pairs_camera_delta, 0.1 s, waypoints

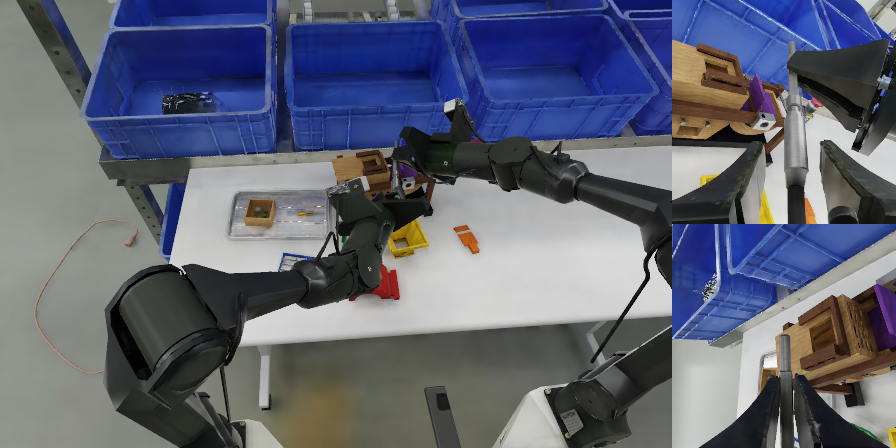R 121 -129 756, -63 -18 75, 64 42 64, 8. L 96 -50 707, 35 -54 77, 81 -24 -54, 32. Camera 733, 0 -63 -78

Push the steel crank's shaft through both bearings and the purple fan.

R: position x=-1 y=+1 z=+0 rotation rx=-0.6 ry=+0.0 rz=+0.4 grip=-8 | L: position x=+8 y=-8 z=+9 rotation rx=-0.2 ry=+0.9 rz=-0.2 grip=+1
